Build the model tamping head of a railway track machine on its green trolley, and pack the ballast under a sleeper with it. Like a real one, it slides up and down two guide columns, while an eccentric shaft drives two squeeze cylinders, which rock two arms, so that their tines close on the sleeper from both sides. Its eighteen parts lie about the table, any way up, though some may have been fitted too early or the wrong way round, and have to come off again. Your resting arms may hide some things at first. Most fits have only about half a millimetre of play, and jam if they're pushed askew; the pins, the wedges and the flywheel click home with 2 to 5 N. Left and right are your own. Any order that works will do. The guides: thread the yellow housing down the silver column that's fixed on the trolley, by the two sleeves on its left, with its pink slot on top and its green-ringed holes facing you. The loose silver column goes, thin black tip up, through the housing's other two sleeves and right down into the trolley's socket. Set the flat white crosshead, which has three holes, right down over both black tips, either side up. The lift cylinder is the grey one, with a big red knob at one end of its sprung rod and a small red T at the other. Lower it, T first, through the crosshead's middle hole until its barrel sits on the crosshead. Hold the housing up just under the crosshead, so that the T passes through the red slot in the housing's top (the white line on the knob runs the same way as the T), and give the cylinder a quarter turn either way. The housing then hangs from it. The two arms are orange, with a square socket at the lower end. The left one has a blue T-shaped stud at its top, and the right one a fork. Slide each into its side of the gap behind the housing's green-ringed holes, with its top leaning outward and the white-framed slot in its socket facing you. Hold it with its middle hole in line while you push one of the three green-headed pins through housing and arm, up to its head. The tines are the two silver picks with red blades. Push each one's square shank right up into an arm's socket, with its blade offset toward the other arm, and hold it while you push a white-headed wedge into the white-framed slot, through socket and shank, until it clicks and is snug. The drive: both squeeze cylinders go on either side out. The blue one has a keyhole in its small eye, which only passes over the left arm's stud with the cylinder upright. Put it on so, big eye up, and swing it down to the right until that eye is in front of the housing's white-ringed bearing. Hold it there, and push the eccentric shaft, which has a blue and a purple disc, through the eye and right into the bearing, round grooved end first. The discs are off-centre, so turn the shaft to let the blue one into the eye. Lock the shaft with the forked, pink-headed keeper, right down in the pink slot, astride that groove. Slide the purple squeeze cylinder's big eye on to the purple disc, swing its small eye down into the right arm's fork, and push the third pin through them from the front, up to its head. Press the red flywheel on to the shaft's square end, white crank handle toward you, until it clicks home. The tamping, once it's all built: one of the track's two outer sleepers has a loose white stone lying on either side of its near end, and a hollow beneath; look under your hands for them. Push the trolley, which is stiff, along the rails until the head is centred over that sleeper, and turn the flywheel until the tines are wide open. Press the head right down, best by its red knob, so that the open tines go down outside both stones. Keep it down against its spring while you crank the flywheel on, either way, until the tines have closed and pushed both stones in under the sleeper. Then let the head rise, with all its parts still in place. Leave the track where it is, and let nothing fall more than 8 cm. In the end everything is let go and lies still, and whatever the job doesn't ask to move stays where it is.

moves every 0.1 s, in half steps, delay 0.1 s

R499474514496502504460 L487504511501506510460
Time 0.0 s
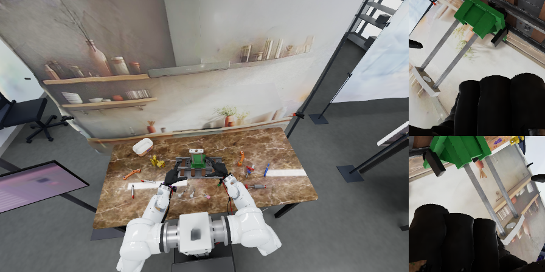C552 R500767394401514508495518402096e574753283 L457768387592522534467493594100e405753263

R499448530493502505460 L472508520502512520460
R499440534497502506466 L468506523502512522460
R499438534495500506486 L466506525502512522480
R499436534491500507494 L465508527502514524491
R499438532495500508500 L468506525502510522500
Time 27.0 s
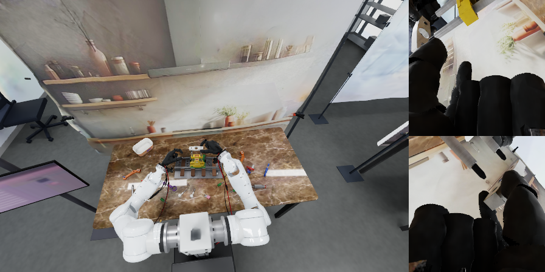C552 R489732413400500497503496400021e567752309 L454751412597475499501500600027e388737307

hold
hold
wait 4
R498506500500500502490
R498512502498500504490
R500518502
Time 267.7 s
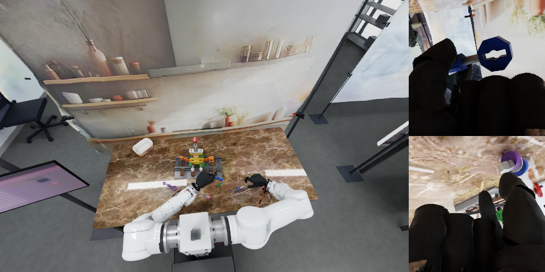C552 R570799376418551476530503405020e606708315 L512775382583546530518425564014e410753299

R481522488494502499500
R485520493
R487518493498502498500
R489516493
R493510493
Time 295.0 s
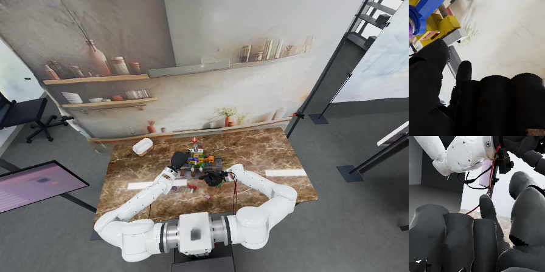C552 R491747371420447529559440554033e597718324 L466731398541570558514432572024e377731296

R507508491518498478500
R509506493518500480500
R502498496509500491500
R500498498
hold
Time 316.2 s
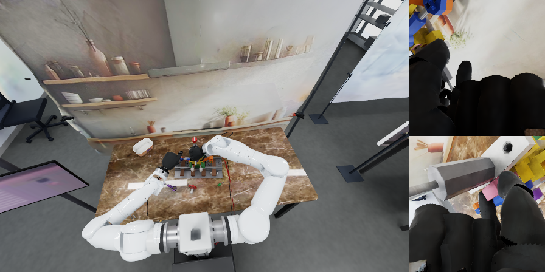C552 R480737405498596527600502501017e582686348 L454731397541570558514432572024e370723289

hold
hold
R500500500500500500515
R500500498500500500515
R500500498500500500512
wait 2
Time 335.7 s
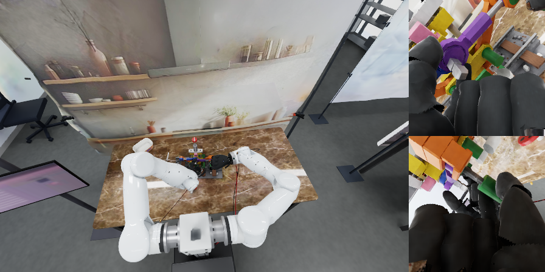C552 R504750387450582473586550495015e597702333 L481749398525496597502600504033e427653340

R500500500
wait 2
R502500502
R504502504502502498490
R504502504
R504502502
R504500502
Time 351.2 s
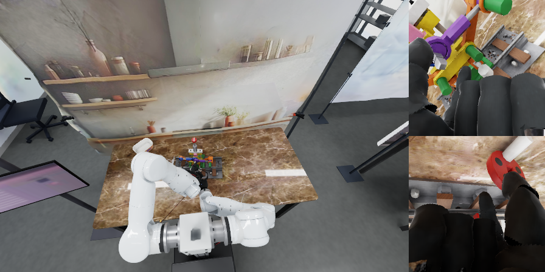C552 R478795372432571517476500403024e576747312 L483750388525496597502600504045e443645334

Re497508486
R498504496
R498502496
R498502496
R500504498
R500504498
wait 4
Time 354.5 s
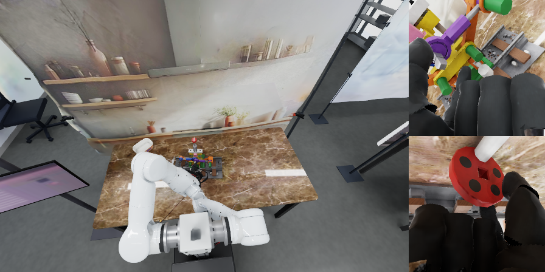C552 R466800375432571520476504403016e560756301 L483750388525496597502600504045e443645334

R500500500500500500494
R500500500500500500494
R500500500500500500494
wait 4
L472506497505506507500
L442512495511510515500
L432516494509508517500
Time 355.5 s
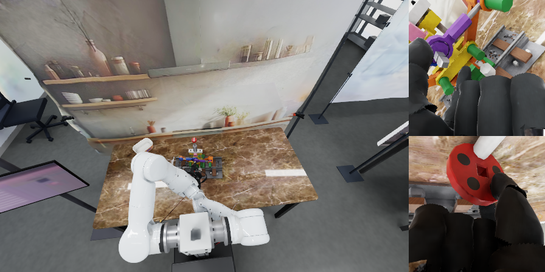C552 R466800375432570520476505403009e560757300 L480750388528494596499600507045e442645334

Re486508473 L434518492509508517500
Re483510466 L430518492512510519500
R500504496 L435520490509508517500
R502472500 L439520490507508515500
R502440502498500498494 L438518492509508515500e513520511
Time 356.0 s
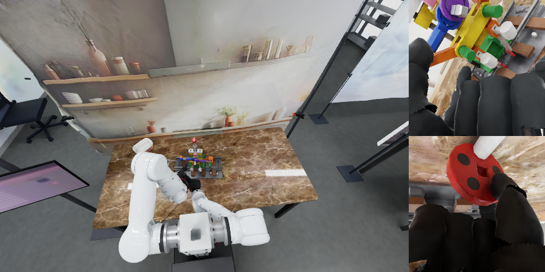C552 R466800375432571520476504403009e558758296 L464753387537489592486598517045e442647336

R499418506e504498502 L433520490511508517500e515524513
R497444506e491504483 L459514492505506512500
R502450504498496498494 L457516492503504512500
R509442507497494490494 L450514494509508513500
R507414517501492490494e495496530 L432520492511508515500
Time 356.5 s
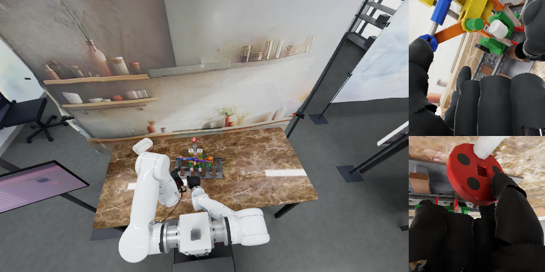C552 R467787375435574517478503403009e559757298 L452755386544486589477594526045e444652338

R499444510501496494494e486504501 L457516492503504510500e509526513
R503446510499496494494 L457516492503504510500e515526509
R507440509497494490494 L452512494509510515500
R508414521501492488494 L430520492511508517500
R503444512503494494494 L456514494505504510500
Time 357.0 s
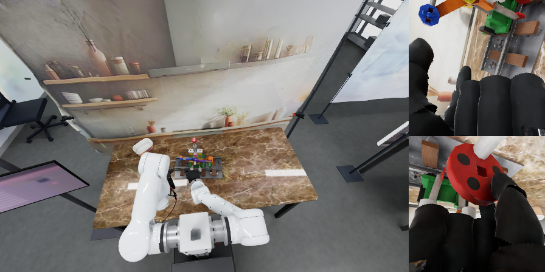C552 R468772377441580511484502401009e558756305 L439758385552484584469588536045e443659342

R505444514503494492494e485494529 L484510495
R509440513497492486494e480490540
R508426521499492488494 Le526508498
R507440517501494490494 Le532510497
R505454512499494490494 L502504498
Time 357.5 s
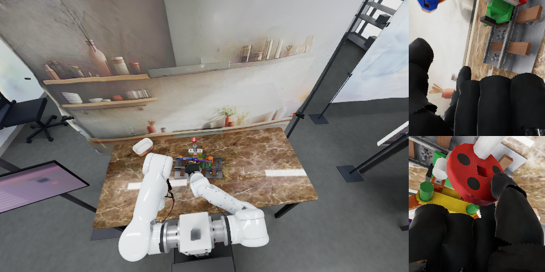C552 R470758380450586506491502400009e555753315 L436759384553485584466587537045e446663343

R505460512499494490494
R505464514501494492494
R503472510501494494494
R503476508501496494494 Le514506497
R503480506500498496494 Le516506497
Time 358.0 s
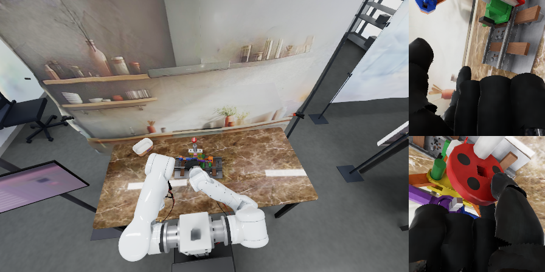C552 R472751382457590502496501400009e552750323 L436759384553485584466587537045e448664343

R503482506500498496494
R503482506498496496494
R501480506498496496494
R501486506e488498505
R500492504e490502499
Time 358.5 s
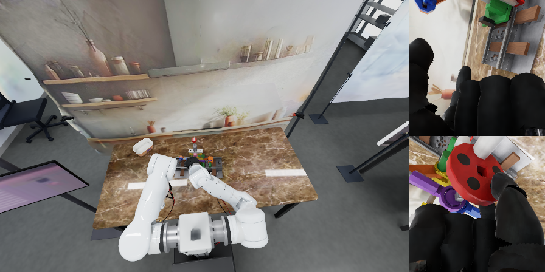C552 R472747383460592500499500400009e551748326 L436760384553485583466587537045e450664343

hold
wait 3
R502500504
R501502510502502500494
R499502516
R497504516
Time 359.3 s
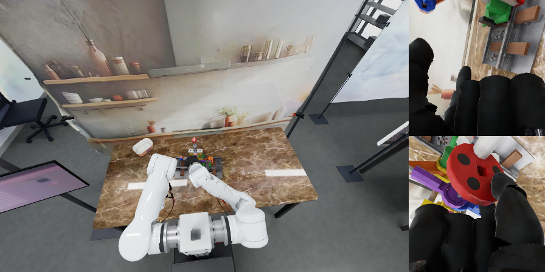C552 R473747385460592501498501400009e550748326 L436760384553485583466587537045e450664343

R497502516502502502494
R499498510
R500498504
hold
hold
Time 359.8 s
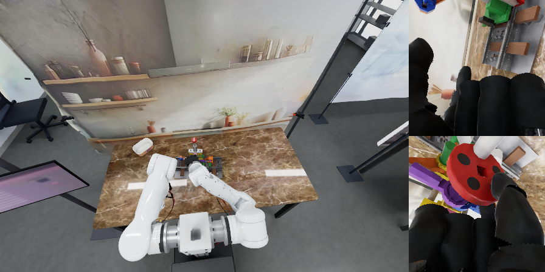C552 R472748387460591502497501400009e550748326 L436760384553485583466587537045e450664343

hold
R499498506
R501498512
R501498512
R501498512
R499498514
R499498512
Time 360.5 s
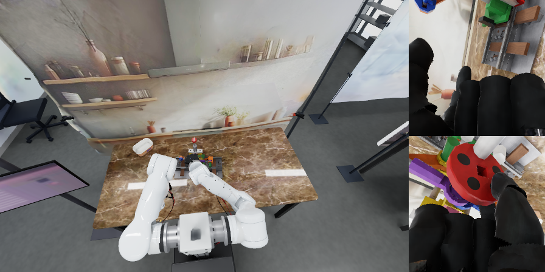C552 R472748390459591502497501400009e550748327 L436760384553485583466587537045e450664343

R501498512
R501498514
R501498512
R499498512
R499498514
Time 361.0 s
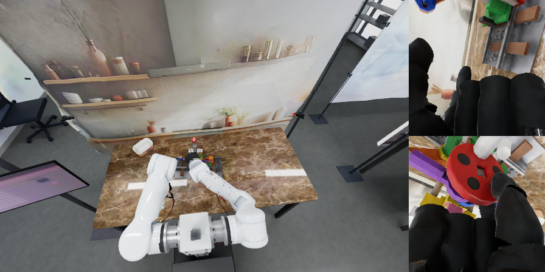C552 R472747392459591502497501400009e549747328 L436760384553485583466587537045e450664343

R501498512
R501498510
R499498510
R501498510
R501498512
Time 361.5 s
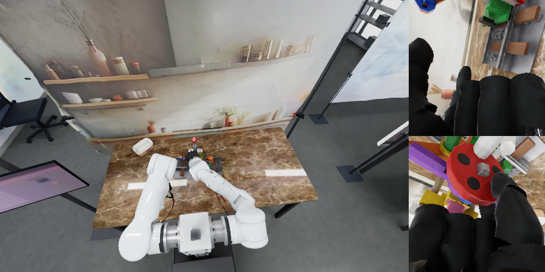C552 R472747395459591502497501400009e549747329 L436760384553485583466587537045e450664343

R500500500
hold
hold
hold
hold
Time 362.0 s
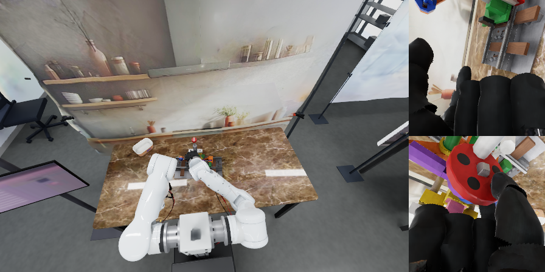C552 R472747395459591502497501400009e549746329 L436760384553485583466587537045e450664343

R500500504
R499500506
R501500508
R501500510
R500500500
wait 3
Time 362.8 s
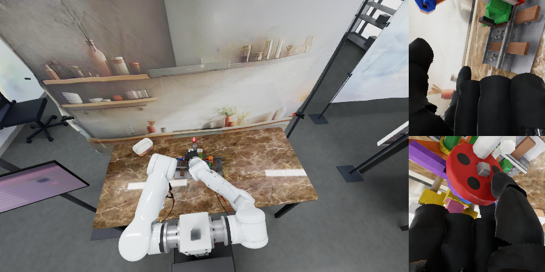C552 R472747395459591502497501400008e548746329 L436760384553485583466587537045e450664343

R500500502
R502500504
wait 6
R501500506498500500495
R503498508
R503498512
R500500500
hold
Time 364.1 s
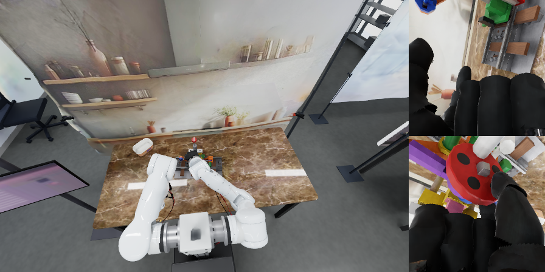C552 R472747395459591501498500400008e548746329 L436760384553485583466587537045e450664343

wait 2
R502500502
R504498504
R504498504
R502498504
R502498502
R502498502
R502500504
R502500504
R502498502
R502498502
R502498502
R502498504
R502498504
R502500502
R502498502
R502496504
R504498504
R504498504
R504500504
R502500504
R500500504
R500498504
hold
R502498502
R502498502
R502498504
R502498504
R502498504
R502498502
R502498502
R502498502
R502498502
R501498506502500500495
R503498510
R503498512
R500500500
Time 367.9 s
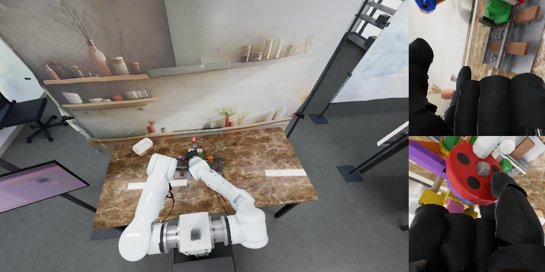C552 R472747395460591501498500400008e548746329 L436760384553485583466587537045e450664343

R500500500500500500495
hold
hold
hold
hold
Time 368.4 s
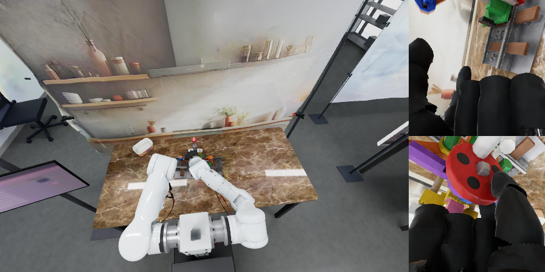C552 R472747395459591501498500400008e548746329 L436760384553485583466587537045e450664343

R500500502
R499500506
R499500508
R499500510
R500500500
R500500500
hold
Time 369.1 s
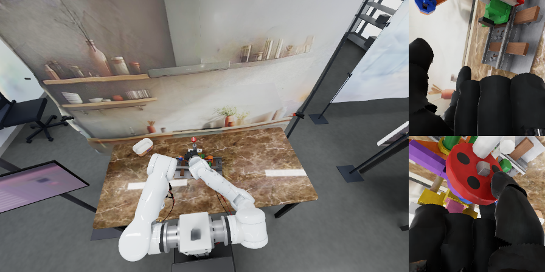C552 R472747395460591500499500400008e548746330 L436760384553485583466587537045e450664343

hold
hold
R502500502
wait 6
R502500504
R501500508
R501500510
R500500500
R500500500500500500495
R500500498
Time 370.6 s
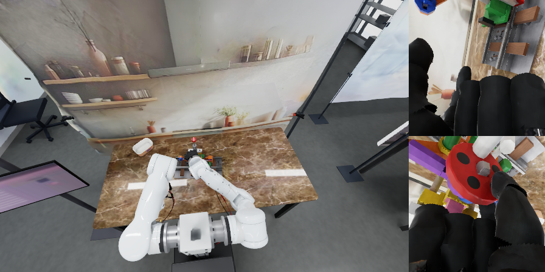C552 R472747395460591500499500400008e548746330 L436760384553485583466587537045e450664343

hold
hold
R500500500502502500495
hold
hold
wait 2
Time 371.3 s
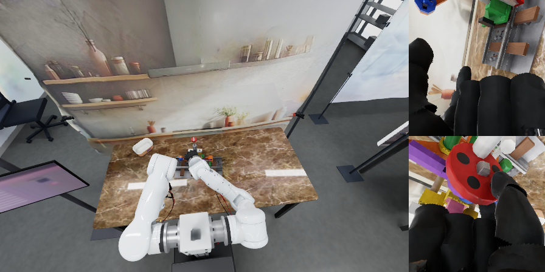C552 R472747395460591501498500400008e548746330 L436760384553485583466587537045e450664343

hold
hold
R500500504
R499500508
R499500510
R500500500
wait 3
R500500502
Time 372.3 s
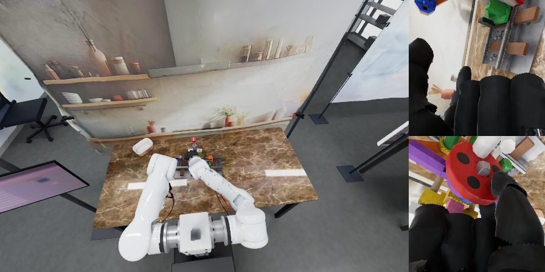C552 R471747396459591501498500400008e548746330 L436760384553485583466587537045e450664343

R500502502
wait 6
R501502506
R501502508
R501502510
R500500500
hold
hold
hold
hold
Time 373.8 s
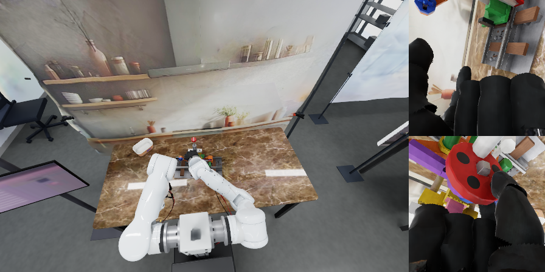C552 R471747396459591501498500400008e548746330 L436760384553485583466587537045e450664343

R500500502
R502502502
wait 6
R502500502
R502498502
R502500502
R504500502
R502502502
hold
R500502502
R498500502
R500500502
hold
hold
hold
hold
hold
R501500506498500500495
R501500508
R501500510
R500500500
hold
hold
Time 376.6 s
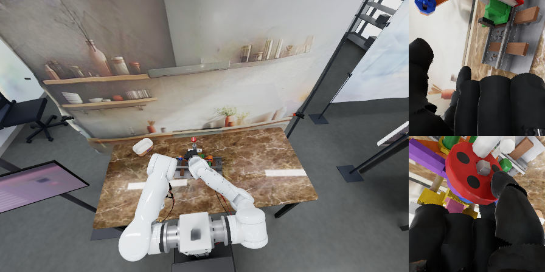C552 R471747396459591500498499400008e548746330 L436760384553485583466587537045e450664343

hold
R498500500500500500516
R498502500500500500516
R498502500500500500511
R496504496
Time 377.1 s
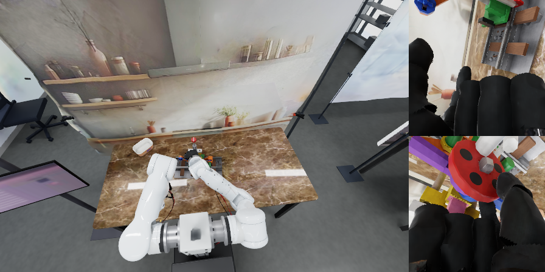C552 R471747396460591501498500400017e548746330 L436760384553485583466587537045e450664343

R496504496
R496504496
R496504496
R496504496
R496502496
R496502496
R496502498
R496502498
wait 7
R484480480 L484484505497488490500
R467460463 L467468509492474481500
